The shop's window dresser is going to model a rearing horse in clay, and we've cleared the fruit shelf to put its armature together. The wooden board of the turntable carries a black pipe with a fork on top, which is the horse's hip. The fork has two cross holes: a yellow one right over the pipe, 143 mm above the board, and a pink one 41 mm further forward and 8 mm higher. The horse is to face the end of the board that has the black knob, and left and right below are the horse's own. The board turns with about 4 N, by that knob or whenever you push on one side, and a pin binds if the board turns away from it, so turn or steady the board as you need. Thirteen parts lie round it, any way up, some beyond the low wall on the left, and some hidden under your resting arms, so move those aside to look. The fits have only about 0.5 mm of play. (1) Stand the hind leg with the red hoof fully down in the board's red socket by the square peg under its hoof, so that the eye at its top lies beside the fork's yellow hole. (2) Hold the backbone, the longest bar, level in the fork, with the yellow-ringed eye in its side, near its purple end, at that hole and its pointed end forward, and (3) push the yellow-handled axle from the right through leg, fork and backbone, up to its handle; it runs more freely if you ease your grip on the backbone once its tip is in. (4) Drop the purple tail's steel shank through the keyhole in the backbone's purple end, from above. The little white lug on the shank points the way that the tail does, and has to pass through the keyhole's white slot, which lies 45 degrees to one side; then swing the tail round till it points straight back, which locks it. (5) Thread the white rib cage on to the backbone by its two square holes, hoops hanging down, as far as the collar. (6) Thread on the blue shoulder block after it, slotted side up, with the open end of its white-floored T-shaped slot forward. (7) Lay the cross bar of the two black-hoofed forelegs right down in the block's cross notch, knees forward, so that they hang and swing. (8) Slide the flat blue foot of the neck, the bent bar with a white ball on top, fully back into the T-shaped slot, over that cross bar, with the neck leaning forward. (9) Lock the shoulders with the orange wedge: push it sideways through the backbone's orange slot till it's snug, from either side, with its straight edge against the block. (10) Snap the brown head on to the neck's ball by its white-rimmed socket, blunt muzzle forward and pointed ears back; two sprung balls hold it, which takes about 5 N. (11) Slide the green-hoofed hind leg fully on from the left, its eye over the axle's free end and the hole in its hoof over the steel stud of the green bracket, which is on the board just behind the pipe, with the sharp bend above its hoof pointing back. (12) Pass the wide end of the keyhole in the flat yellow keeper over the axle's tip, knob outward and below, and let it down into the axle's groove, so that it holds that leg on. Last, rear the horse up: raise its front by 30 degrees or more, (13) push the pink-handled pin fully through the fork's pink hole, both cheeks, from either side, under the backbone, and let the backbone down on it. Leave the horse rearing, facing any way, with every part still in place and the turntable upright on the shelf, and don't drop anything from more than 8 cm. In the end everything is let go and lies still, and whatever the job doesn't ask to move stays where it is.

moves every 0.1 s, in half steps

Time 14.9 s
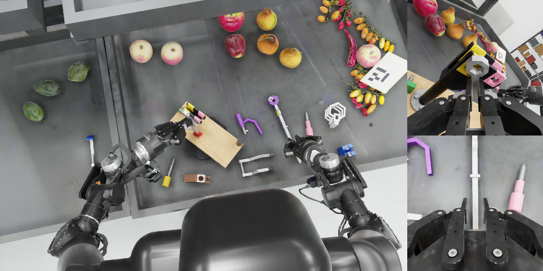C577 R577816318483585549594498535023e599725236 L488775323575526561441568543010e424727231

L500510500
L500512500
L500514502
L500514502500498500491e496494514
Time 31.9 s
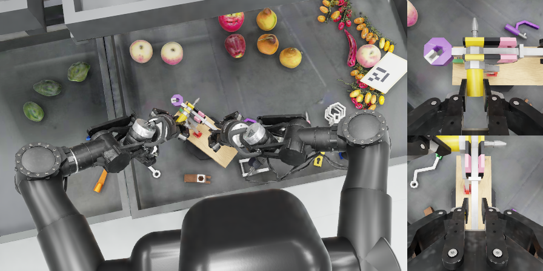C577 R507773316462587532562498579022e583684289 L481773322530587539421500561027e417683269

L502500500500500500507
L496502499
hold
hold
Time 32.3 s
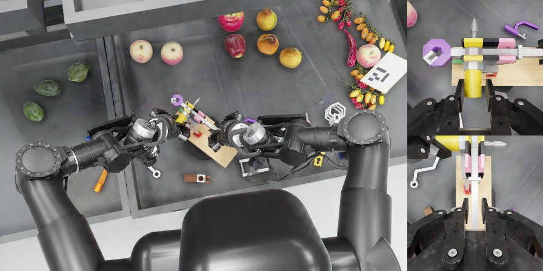C577 R507773316462587532562498579022e583684289 L481773322530587539421500561031e417682269

R502494498 L496496497
R505488497 L495490495
R515476496500502502500 L491480493
R523466497 L490472488
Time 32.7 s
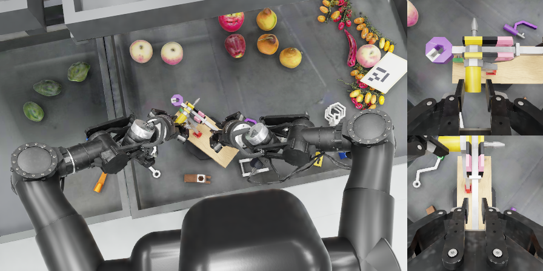C577 R508770315461587532562499578022e586682288 L480771320530587539421500561031e415680269

R536476517503510509500 L488468488
R545490535504516513500 L488468488
R562530548500522514500e543514480 L491476491e490470497
R568558557500526516500 L495484493e498472502
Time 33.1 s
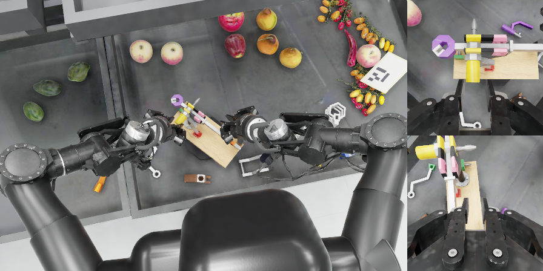C577 R517771323456581538571505570022e594683285 L479765318530587539421501561031e413676268

R586590549499528508500 L494492499
R590606532497526504500 L496496501
R594612506494522499500
R595610488492518497500
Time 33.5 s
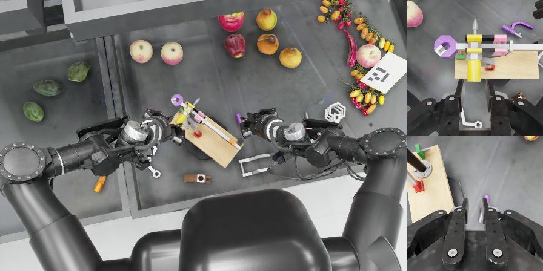C577 R535791329461581544582508557022e597693280 L478765318530587539421500561031e413674268

R593606475491516493500
R588602469489514490500
R565586471491510493500e499552467 Le505488505
R550574477495508495500e494548471 Le505486505
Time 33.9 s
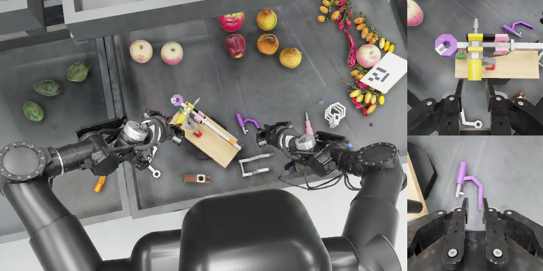C577 R550810324469585543587507549022e597703275 L478765318530587539421500561031e413673268

R526552486496504497500
R511534496
R502514500
R502506498
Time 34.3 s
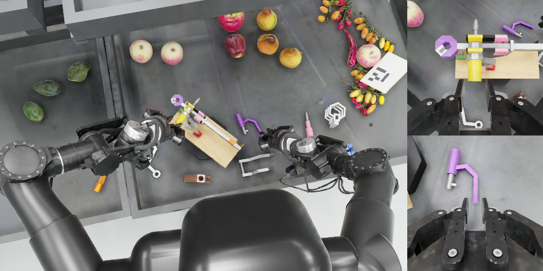C577 R552815323470586542587507548022e595707273 L478765318530587539421500561031e413673268

hold
hold
hold
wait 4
R497506504
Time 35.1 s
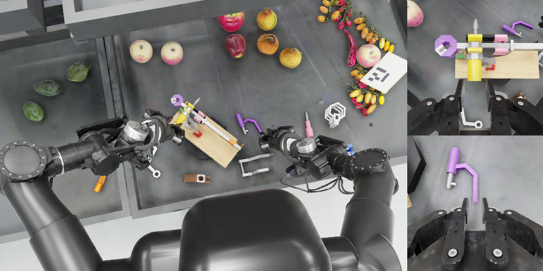C577 R552816323470586542587507548022e594708273 L478765318530587539421500561031e413673268

R497512508
R494522511500502500500
R494530515
R492532513
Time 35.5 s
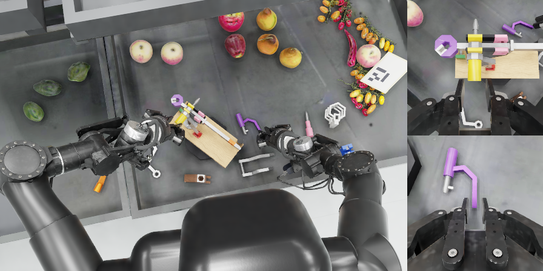C577 R551820326470585542587507548022e589711272 L478765318530587539421500561031e413673268

R492530513
R497520508
R497512504
R502506502498502498478
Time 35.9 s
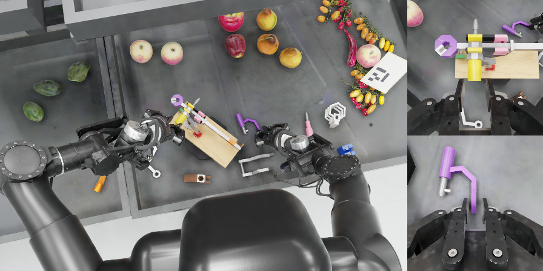C577 R550824328470586542587506548017e583715271 L478765318530587539421500561031e413673268

R500502500498502500478
R500500500500500500489
R500500500500500500493
R502500502500500500493
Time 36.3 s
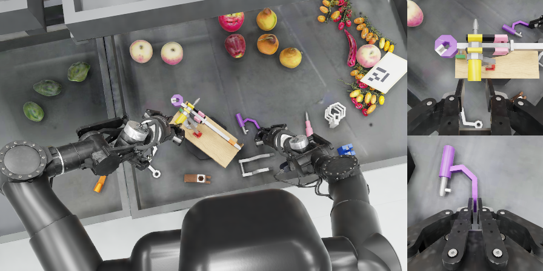C577 R550824328471586542588507548008e582715271 L478765318530587539421500561031e413673268

R502500502500500500493
hold
hold
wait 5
R500492498 L499490496498496490500
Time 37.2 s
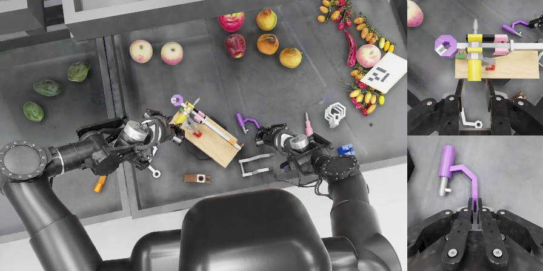C577 R550824328471586542588507548008e583715271 L478764318531587539421502561031e412672267

R503482496 L497480491495494481500
R503460496504498499493 L490458484489486464500
R503442496508494499493 L487440478483480449500
R488414498522482499493 L480424475481474437500
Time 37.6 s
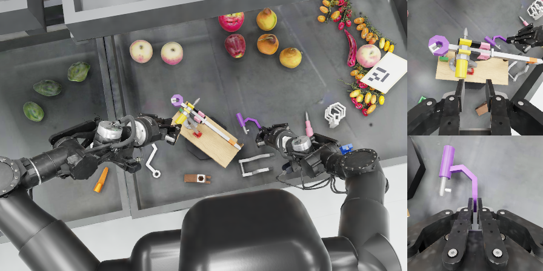C577 R550815327470584545586503552008e592708273 L479754314554577535420532551031e402670258

R482394499535474495493 L478414472478470428500
R464378497547464495493 L474414470477470426500
R454370497557458494493 L472414470477470426500
R448370494562454493493e540466492 L474426472479472436500
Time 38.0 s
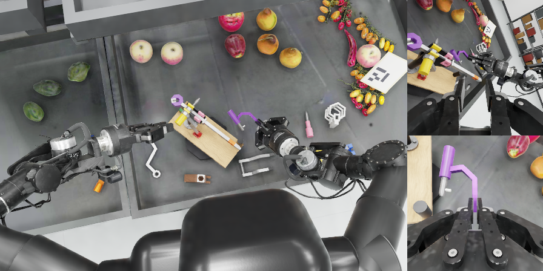C577 R542790327458565564567475570008e602697275 L475734307581545538444578528031e391670242

R446370494562452491493e539476486 L477438476482476445500e477514438
R448374496562456493493 L487458482488484460500e484516455
R444376496562456493493 L488478484490488474500
R436380493564454493493 L493490491494494489500
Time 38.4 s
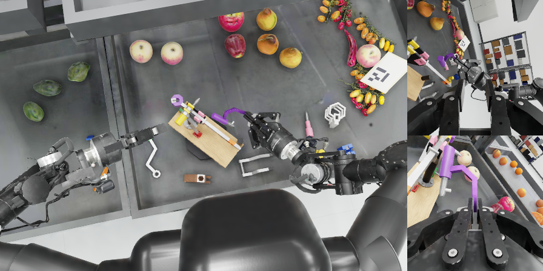C577 R529763325437536569539438568008e607692274 L473726304586526544464592516031e388672234

R432382494564454491493e518490489 L494500497
R430386496564456491493
R426386495564456493493 Le498514490
R420386494564454493493 Le498516488
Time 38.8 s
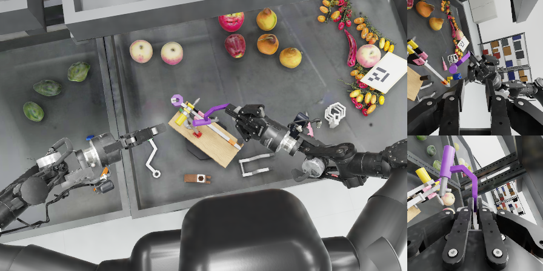C577 R513740323416511553514410540008e607689275 L473725304586526545465592515031e388673233

R414388493564454491493e487484516 L496504499
R420400492558458492493e486494512
R434412496549466497493
R452440497535476497493
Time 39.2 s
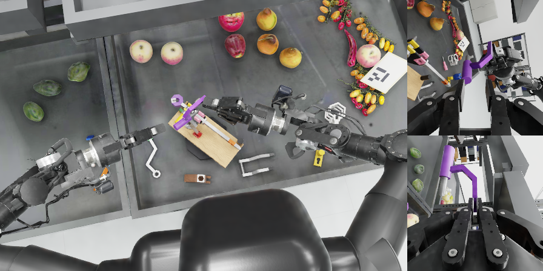C577 R498721321404499529502400505008e604686279 L473725304586526545464592515031e388673232

R466456499523484497493
R484480498510492500493e498512498 Le499514492
R494492499e505518491 Le499512492
hold
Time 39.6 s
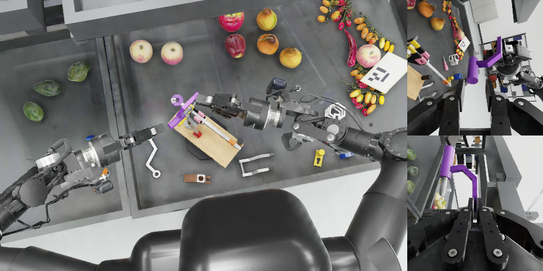C577 R495718321403498524502400498008e603686279 L473726304585526545464592515031e388675231

hold
L502496502
hold
hold
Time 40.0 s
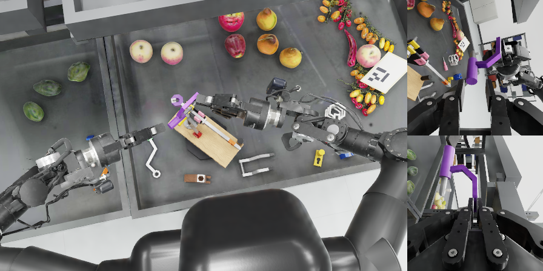C577 R495718320403498524502400498008e603686279 L473725304586526545464592515031e388675231

hold
hold
hold
L504504501
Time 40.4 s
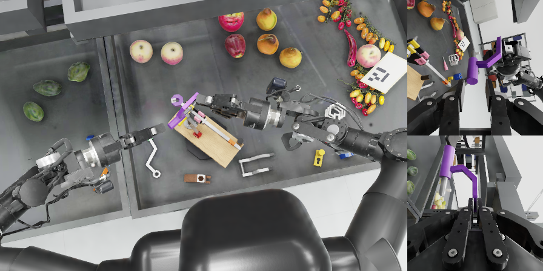C577 R495718320403498524502400498008e603686279 L473726304586526545464592515031e388675231

L508506503
L513506508500500498500
L517508511
L523510511
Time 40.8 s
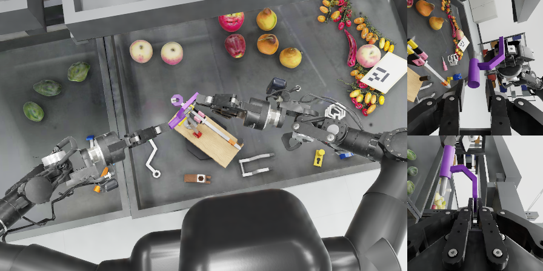C577 R495718320403498524502400498008e603686279 L476727305586526544465592515031e389678233

L525508512500500498500e507532509
L523504511e507532505
L519506511
L515504508
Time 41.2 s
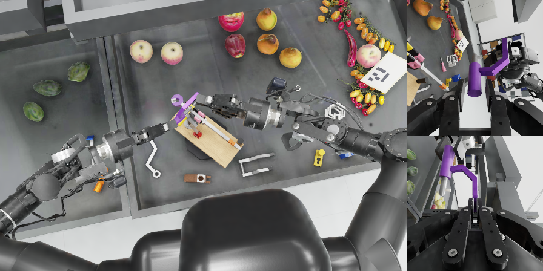C577 R495718320403498524502400498008e603686279 L480729307586525544465593515031e390682235

L509502505
L503498505500498498469
L501498504500498498469
L500498502500500500482
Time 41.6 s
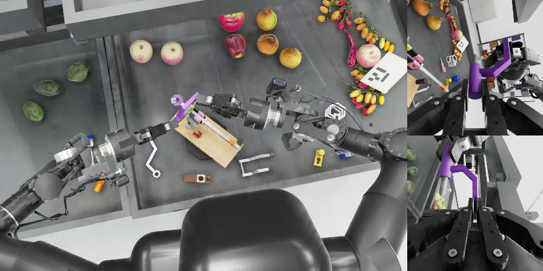C577 R495718321403498524502400498007e603686279 L481729308586525544466593515019e390683236

L500498502500500500482
L500498502500500500482
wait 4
R500500500500500500514
R500500500500500500513
R500500500500500500510
hold
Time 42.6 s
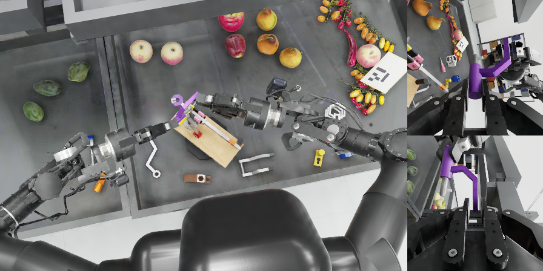C577 R495717321403498524502400498019e603686279 L481729308586525544466593515019e390683236

hold
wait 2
R509500497
R517500496
R537506495501500496500
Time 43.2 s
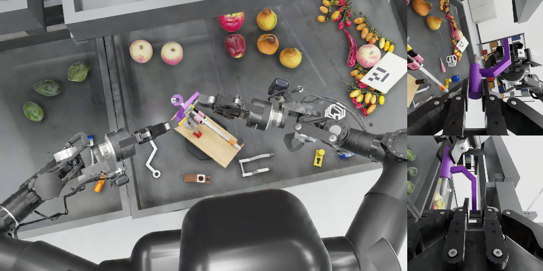C577 R497717320403498524502400498019e605686278 L481729308586525544466593515019e390683236

R552510492e542510464
R576528495500504486500e556508450 L502504500507502505490
R593546500499508480500 L502506500512506512490
R607568504503510468507 L506512501525514524490
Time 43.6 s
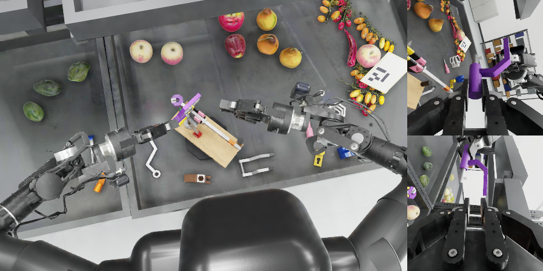C577 R512724318404509526490401497020e614684270 L481730308586528543460589523019e391683237

R610584506502510458507 L508516503537522534490e504508511
R616592509501512454505 L509518505549528540490e508508515
R618592510503512452500e535480457 L511518506554530543490
R620592510503512452500e530486460 L511514506556534543490
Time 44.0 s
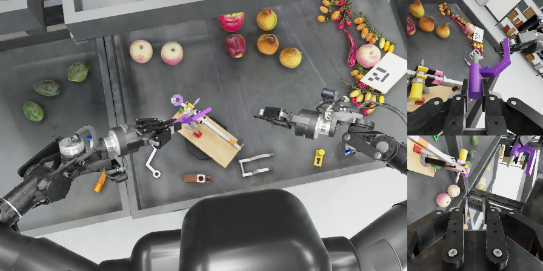C577 R535743319414539533457410497026e622678263 L483734309584539538446558561019e392683240

R620592508503512454500 L514508504556538543490
R620594510503512452500 L512506504557540541490
R620594510501514452500 L512502504557542539490
R620592510503512452500 L510504501555546539490
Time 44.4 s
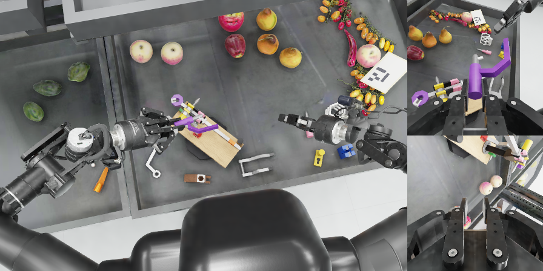C577 R559763321435565540429430499026e624676259 L485736309580551531459509591019e394680245

R622592508503512452500 L512504500553548536490
R622592506503512452500 L508506501551548536490
R618594506501512452500 L506506499551550538490
R616594505501512452500 L502508502549554538490
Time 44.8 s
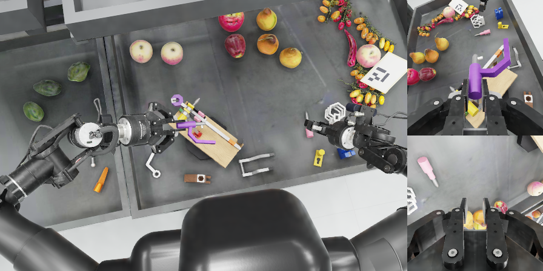C577 R584782323466582545409459505026e623680259 L486738309575562524499466594019e397676251

R616592505503510452500 L500510502545556539490
R613592505503510454500e481558507 L495514509542554541490
R608592506503510456500e473568508 L492514513542554541490
R586582509501510466500 L485516520540556544490e538450542
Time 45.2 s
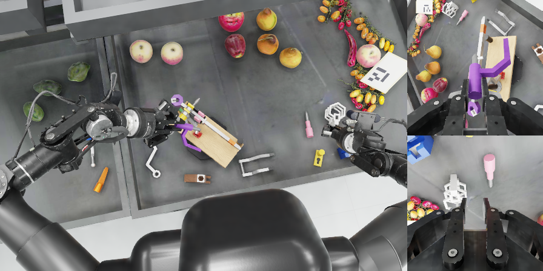C577 R607800324497587548401490511026e619690262 L484742310561577517547447570019e402671258

R569572510500508474500 L480516525538556546490e546444545
R543548512500504484500 L474514539537556548490
R523532508501502492500 L473514545535556550490
R509514505 L478510555533554551490
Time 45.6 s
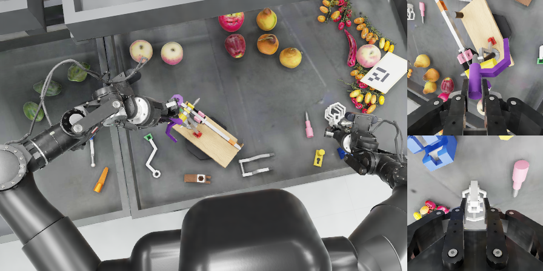C577 R614809326506587549401500513026e613699264 L477746318538591518587458528019e412662267

R504504501 L480508564531554551490e578456544
R504500503 L493510572529550549490e591462544
R504500503 L503512577529548549490
L519518562523538536490
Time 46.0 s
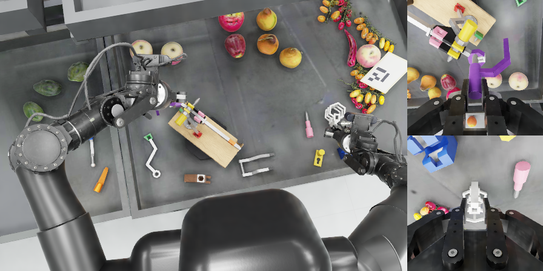C577 R614810326507587549401500514026e613699264 L476749332513595529599490488019e428658275

L523524546515526524490
L515524524508514513490e554496514
L509522509503506505490e537490508
L499508506
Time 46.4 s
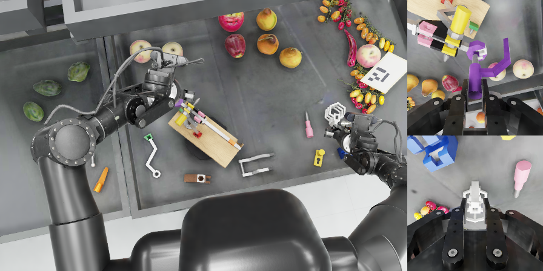C577 R615810327507587549401500514026e613699264 L478753337508594533598499479019e438658278

hold
hold
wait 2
L502502502502500502490
L500508502
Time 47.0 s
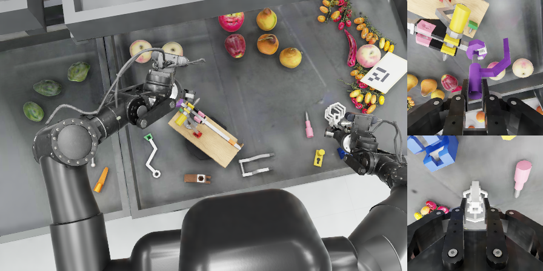C577 R615810327507587549401500514026e613699264 L479754337507594534598500479019e439658278

L500512500502498502490
L498518500e520496503
L498524498e522498503
L498518502
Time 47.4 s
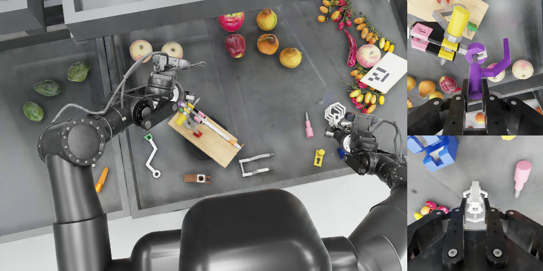C577 R615810327507587549401500514026e613699264 L478757337506594535598501479019e441658278

L500516502
L500514498
L498512498
L500508498
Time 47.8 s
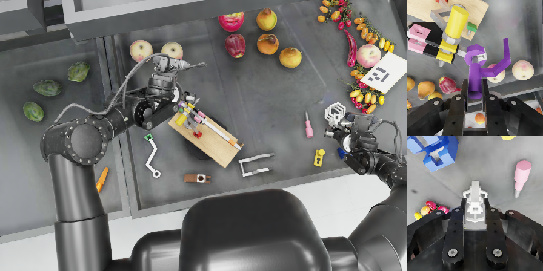C577 R615810327507587549401500514026e613699264 L478759338506594535598501479019e442659278

L500506498
hold
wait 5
L500504500
L500506500
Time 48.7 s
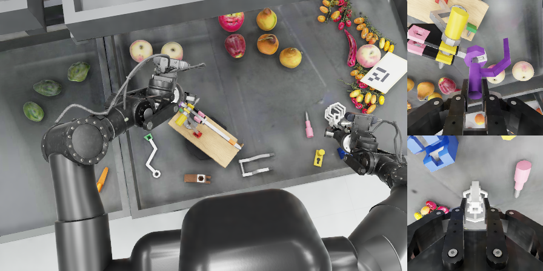C577 R615810327507587549401500514026e613699264 L478760338506594535598501480019e442660279

L500512500
L500514500498500500490
L500514500498502500490
L500514500
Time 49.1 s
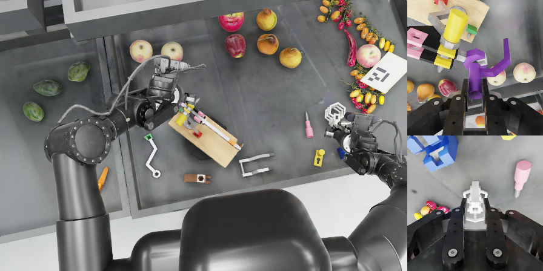C577 R615810327507587549401500514026e613699264 L478762338507594534598501479019e442662279

L500510500498512498490
L500504500498520498490
L500500498500530500490
L500500498500540500490
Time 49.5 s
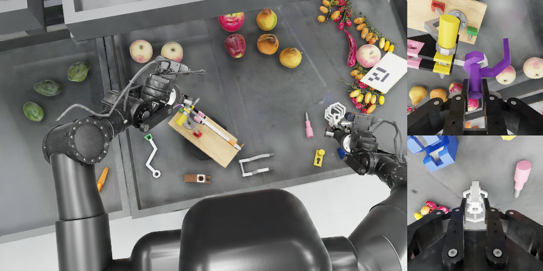C577 R615810327507587549401500514026e613699264 L479763338513594532592501460019e441662279

L500498498498546500490
L500498498500548500490e482508497
L500498498500550498490e486512500
L500500498498548498490
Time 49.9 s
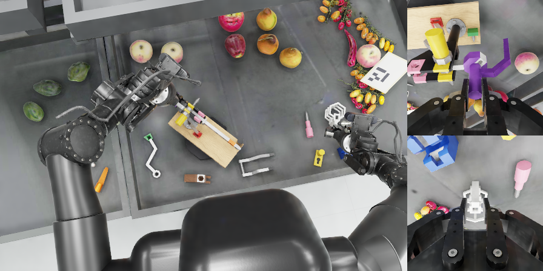C577 R615810327507587549401500514026e613699264 L478763337524594525571501429019e439664279

L500498500498542498490
L502500500500538500490
L502500500500526500490
L502500500500518500490
